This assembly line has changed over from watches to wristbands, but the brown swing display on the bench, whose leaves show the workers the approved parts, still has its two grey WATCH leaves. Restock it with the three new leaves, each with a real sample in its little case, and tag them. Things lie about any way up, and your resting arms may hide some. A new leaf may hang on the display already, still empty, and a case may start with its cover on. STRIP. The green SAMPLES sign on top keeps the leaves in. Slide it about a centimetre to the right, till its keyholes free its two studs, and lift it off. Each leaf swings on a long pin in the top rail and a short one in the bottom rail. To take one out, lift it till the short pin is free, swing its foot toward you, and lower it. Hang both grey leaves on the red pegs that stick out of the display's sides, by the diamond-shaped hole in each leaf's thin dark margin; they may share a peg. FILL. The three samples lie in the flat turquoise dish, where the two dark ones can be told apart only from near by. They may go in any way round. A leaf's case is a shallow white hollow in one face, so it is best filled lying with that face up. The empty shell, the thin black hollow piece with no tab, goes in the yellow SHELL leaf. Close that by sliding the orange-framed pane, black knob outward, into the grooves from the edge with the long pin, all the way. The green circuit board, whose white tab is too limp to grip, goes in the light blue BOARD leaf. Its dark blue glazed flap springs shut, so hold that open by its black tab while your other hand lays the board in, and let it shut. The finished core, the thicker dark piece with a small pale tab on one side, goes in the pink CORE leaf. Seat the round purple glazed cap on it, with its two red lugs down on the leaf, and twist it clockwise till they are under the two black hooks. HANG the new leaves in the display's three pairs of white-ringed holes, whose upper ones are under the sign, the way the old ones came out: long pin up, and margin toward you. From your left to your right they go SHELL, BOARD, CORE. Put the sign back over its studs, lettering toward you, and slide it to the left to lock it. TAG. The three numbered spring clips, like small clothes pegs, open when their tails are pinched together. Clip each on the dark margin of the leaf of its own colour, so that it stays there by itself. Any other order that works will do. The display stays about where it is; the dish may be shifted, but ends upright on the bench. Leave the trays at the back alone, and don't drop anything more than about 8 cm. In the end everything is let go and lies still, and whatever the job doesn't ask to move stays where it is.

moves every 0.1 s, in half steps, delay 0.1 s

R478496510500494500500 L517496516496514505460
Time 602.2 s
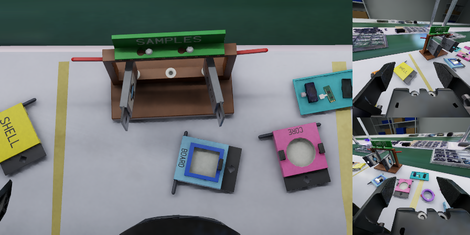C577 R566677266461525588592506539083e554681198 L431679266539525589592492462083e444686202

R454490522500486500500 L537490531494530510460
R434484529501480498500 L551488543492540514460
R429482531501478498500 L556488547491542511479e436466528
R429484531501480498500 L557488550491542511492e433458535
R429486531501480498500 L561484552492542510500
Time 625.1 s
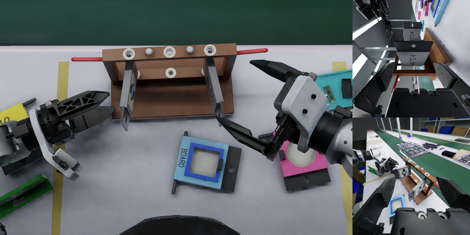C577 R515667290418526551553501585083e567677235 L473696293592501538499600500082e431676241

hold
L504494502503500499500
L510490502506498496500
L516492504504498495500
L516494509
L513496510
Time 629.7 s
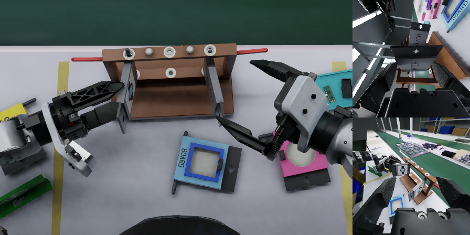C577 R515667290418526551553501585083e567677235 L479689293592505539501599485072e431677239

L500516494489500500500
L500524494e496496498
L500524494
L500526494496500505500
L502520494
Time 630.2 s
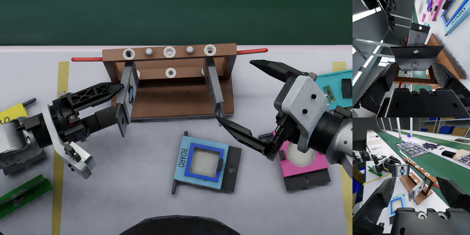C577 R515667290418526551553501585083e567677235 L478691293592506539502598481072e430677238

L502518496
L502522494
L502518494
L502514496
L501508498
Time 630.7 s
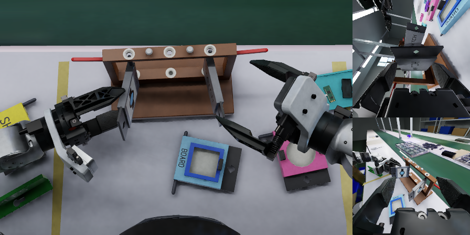C577 R515667290418526551553501585083e567677235 L478694292592506539501598481072e431677238

L503506499
L503502499
hold
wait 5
L502502479498500499490
L502502460
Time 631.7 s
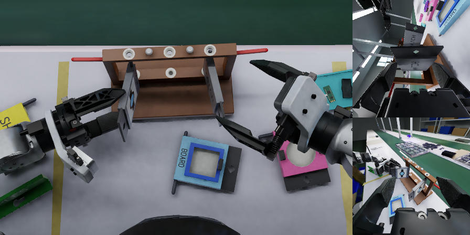C577 R515667290418526551553501585083e567677235 L479695291592507539501598479072e430677236

L489488454496496498490
L475476466496494500490
L455466473486488498490
L445464475479484498490
L438462483471480497490
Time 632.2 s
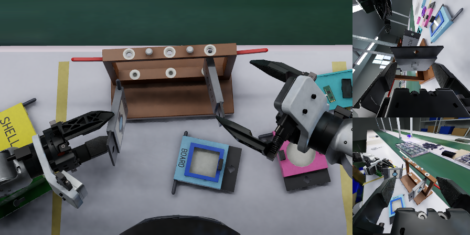C577 R515667290418526551553501585083e567677235 L472694281589513543501595469072e425672227

L438462492469478496490
L441468506465478496490
L448478515463478495490
L455488529460480496490
L457502536458480497490
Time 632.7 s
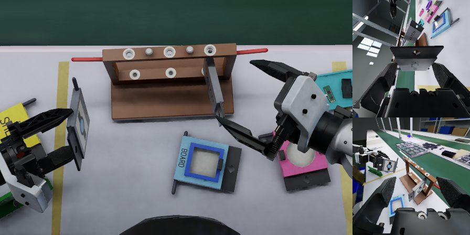C577 R515667290418526551553501585083e567677235 L460688282583526550506584447072e419660224

L461512547455482499490
L464520550453484498490
L469528554451486499490
L472532556450486501490
L481532555452488501490
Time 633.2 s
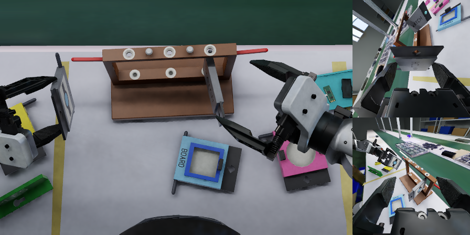C577 R515667290418526551553501585083e567677235 L455690294579540547512564424072e419658232

L485528550456488501490
L487524540464490502490
L489518532471492503490
L494512526477494503490
L495510522482494501490
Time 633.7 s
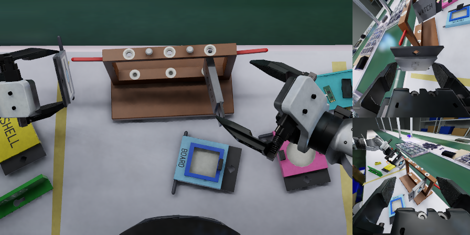C577 R515667290418526551553501585083e567677235 L455693303577551539515545412072e423661241

L495508517486494503490
L496506516488496502490
L496504514490496502490
L497506512490498502490
L495504511492498503490
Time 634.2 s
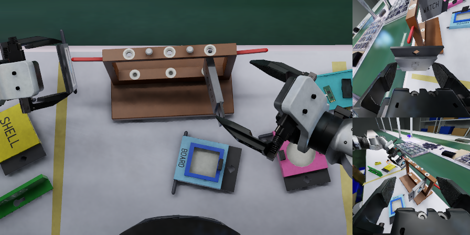C577 R515667290418526551553501585083e567677235 L455693307576554536517538409072e425662246

L495504511493498501490
L494504508495498502490
L495504507
L495502502
L496500500
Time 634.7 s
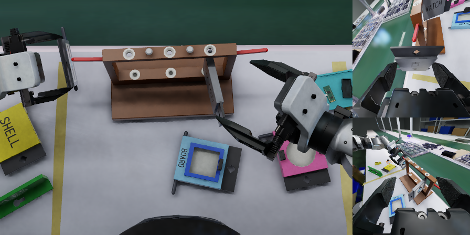C577 R515667290418526551553501585083e567677235 L455694308576555535517535408072e427662248

L496500500
L496500500
L496500500
L497498501
hold
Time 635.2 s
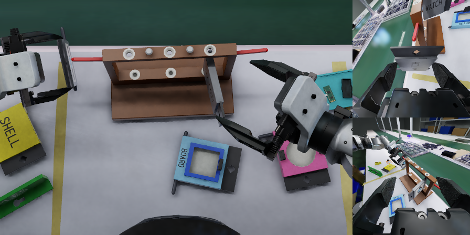C577 R515667290418526551553501585083e567677235 L455694308575556535517535408072e426661248

hold
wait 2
L498486499498496504490
L496474498497492507490
L503478499496494505490
L513494499
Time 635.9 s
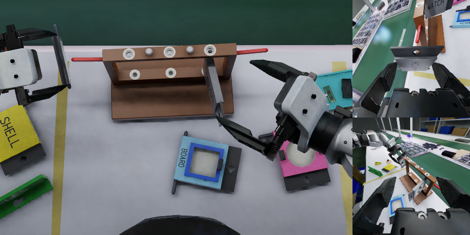C577 R515667290418526551553501585083e567677235 L454691308572559537518535408072e425659247

L515502500
L514500502
L517500501
L516502502
L517502501
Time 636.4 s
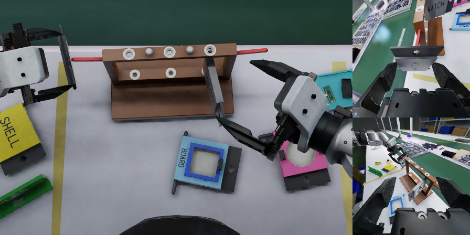C577 R515667290418526551553501585083e567677235 L457691308572559536519534408072e424658246

L511504500
L513504501
L511504500
L513504501
L515504500
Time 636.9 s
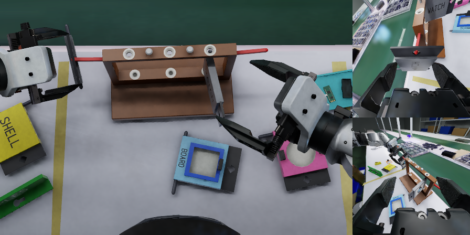C577 R515667290418526551553501585083e567677235 L459691308572559536519534408072e424659246

L511504500
L509502499
L504502500
hold
hold
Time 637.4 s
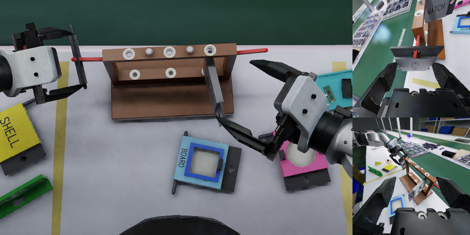C577 R515667290418526551553501585083e567677235 L460691308572559536519534408072e424659246

hold
hold
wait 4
L508500501
L514502502
L517504501
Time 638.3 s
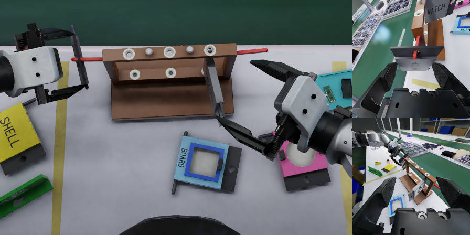C577 R515667290418526551553501585083e567677235 L461692309572559536519534408072e425659246

L511504500
L509504499
L511504500
L513506499
L513506499
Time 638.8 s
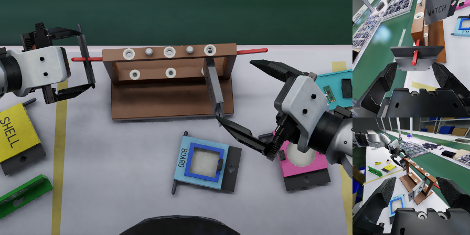C577 R515667290418526551553501585083e567677235 L464692309572559537520533408072e425659246

L513504499
L509502499
L505502498
hold
hold
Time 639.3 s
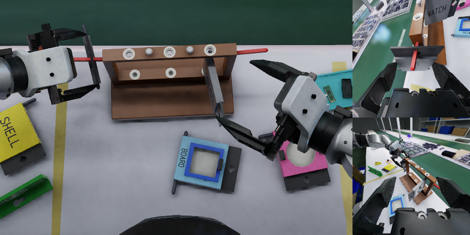C577 R515667290418526551553501585083e567677235 L465692309572559537520534408072e425660247

hold
hold
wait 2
L500500500500500500514
L500500500500500500512
L500500500500500500509
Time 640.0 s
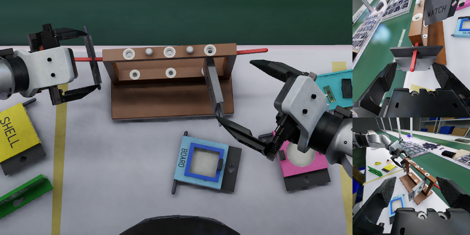C577 R515667290418526551553501585083e567677235 L465693309572559536519533408081e425660247

hold
hold
hold
L487490495
L475480487
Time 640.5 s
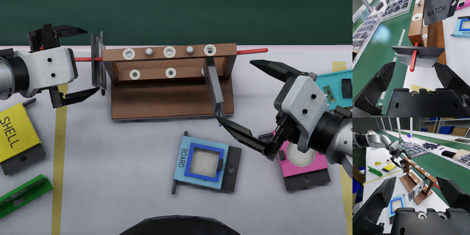C577 R515667290418526551553501585083e567677235 L465693309572559536519534408082e424659246

L475472483513500501500
L485470485524502499500
L504474486539506501500
L518474488545506501500
L528478486547508507500
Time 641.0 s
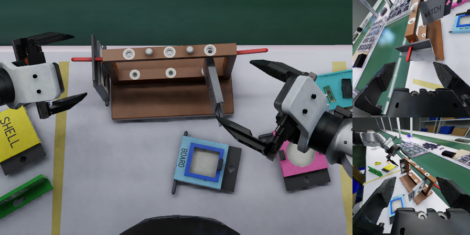C577 R515667290418526551553501585083e567677235 L462689305571554545517549415082e421657240

L536478487549508507500
L545482486549506507500
L547484485548506505500
L554486484548506505500
L556490485547506507500
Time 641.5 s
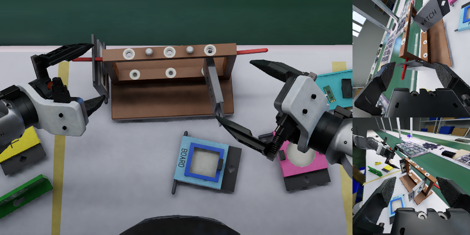C577 R515667290418526551553501585083e567677235 L471686302572539558510576436082e420657235

L563496483547506507500
L565502484547506507500e512550492
L568514483545504506500e519564495
L569516486547504507500
L571520491548504509500
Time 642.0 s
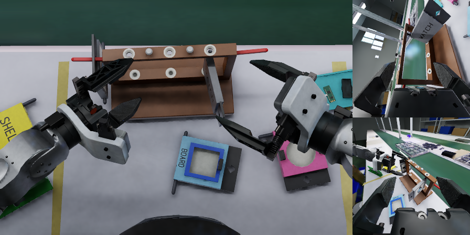C577 R515667290418526551553501585083e567677235 L486686299573519565506594466082e423666234

L571532486539504510500
L557528489531504509500
L544528493523502507500
L539526495517502505500
L536524496514502504500
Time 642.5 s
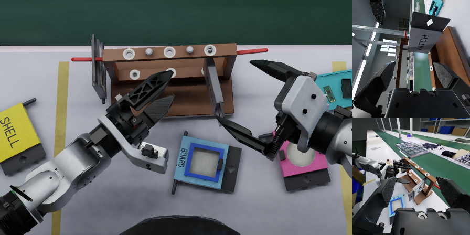C577 R515667290418526551553501585083e567677235 L498691298574507567502599488082e429676236

L530520495512502503500
L524516495510502502500
L522512494508502501500
L518510493
L518508493504502500500
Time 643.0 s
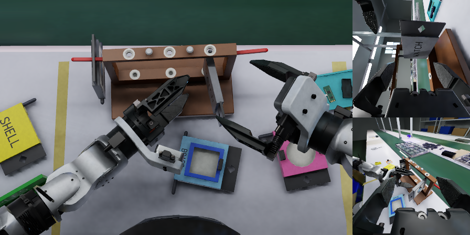C577 R515667290418526551553501585083e567677235 L502693298574503567500600496082e433680238

L516508492
L518508494504502500500
L516506494
L514506493
L512504492
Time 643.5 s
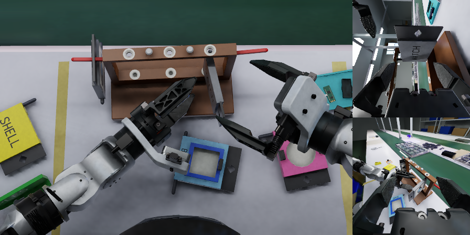C577 R515667290418526551553501585083e567677235 L504695298575502567499600498082e435682238

L509502493
L508500492
L508500492
L508502492
L508500492
L505500493
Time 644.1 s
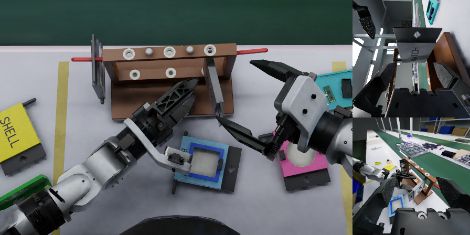C577 R515667290418526551553501585083e567677235 L505695298575501566499600499082e436682239

L502500496
hold
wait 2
L506500502504498500500
L513500505507496499500
L516502509507496499500
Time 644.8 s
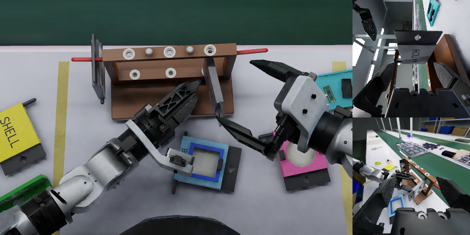C577 R515667290418526551553501585083e567677235 L507694297575499566501600500082e437683239

L514502512
L512500514
L507500509
L505502509
L505500509
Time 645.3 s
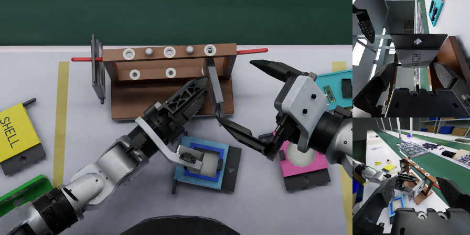C577 R515667290418526551553501585083e567677235 L509695299574498567501600502082e440684240

L509500510
L509500510
L510500508
L504500506
L503500503
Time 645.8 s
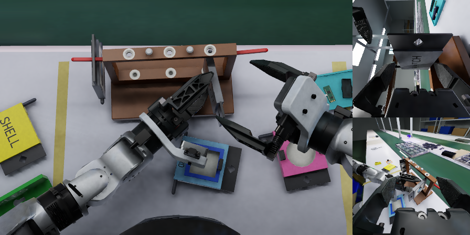C577 R515667290418526551553501585083e567677235 L511695301574498567501600502082e441684241

hold
hold
hold
hold
hold
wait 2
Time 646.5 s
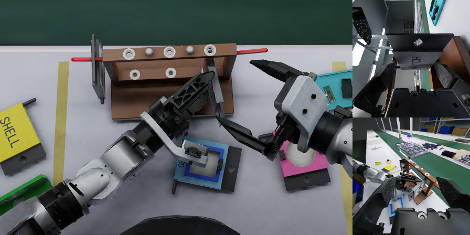C577 R515667290418526551553501585083e567677235 L511695301574498567501600502082e441684242

L499500502500500500495
L499500502500500500495
L497500501499500502495
L498500499499500502495
L498498499500500500495
L499498502500500500495
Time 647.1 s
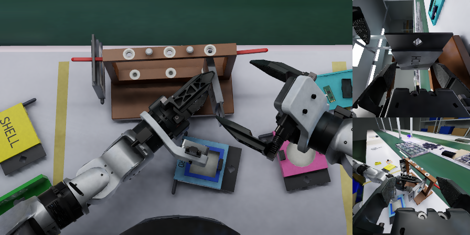C577 R515667290418526551553501585083e567677235 L511695301574499567500600502074e441684242

L497490501500500500495
L497484501500500500495
L499476502503500499495
L499470502503500499495
L499476502503500499508
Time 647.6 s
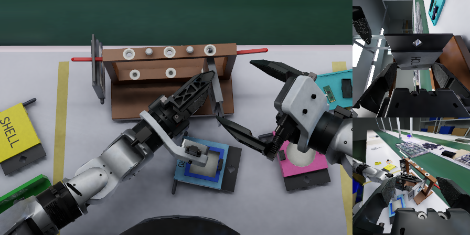C577 R515667290418526551553501585083e567677235 L511693301574500567499600501072e440684242

L499486502
L498492504
L498494504
L498494504
L497494503
L497496501
hold
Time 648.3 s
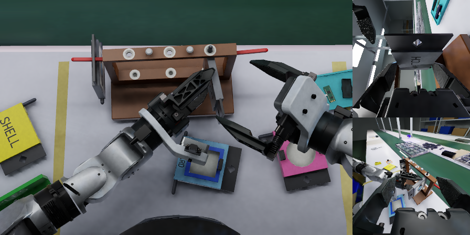C577 R515667290418526551553501585083e567677235 L511691301574499567499600502072e440683242

hold
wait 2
L501498498492500499504
L500496494484500498500
L501494492479500498500
L501494492477500499500
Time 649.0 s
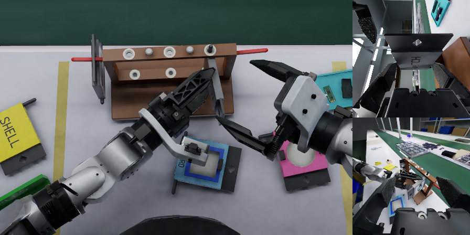C577 R515667290418526551553501585083e567677235 L511690300574503567500600495072e439683242

L501498492477500499500
L500502489475500498500
L499512491483498499500
L499518493491498501500
L500522496
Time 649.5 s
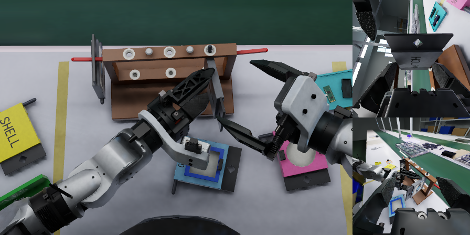C577 R515667290418526551553501585083e567677235 L511691299574512566501598481072e439683241

L500518496
L500522496
L499520497
L500522496
L500522496
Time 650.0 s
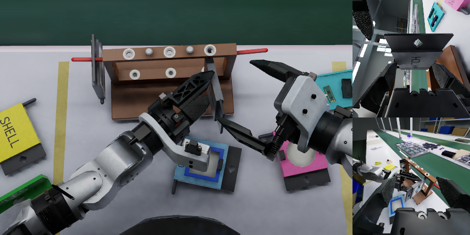C577 R515667290418526551553501585083e567677235 L511693298574512566502598481072e439684241

L500520496
L500518496
L501514498
L502508496
L503506497
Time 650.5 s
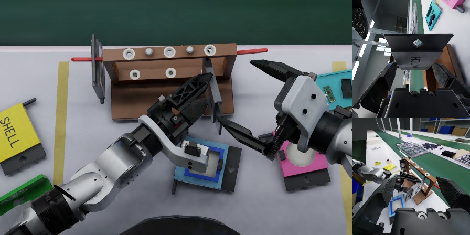C577 R515667290418526551553501585083e567677235 L510695299573512567502598480072e439684240

L504506495
L504506495
L502504496
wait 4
L500502478500500500490
L501502457
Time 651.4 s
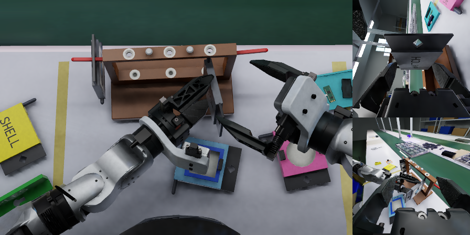C577 R515667290418526551553501585083e567677235 L510696297573513567501598480072e438684238

L494494448497502497490
L484484450495502496490
L469480446488500493490
L458476441483498489490
L466478457487498490490
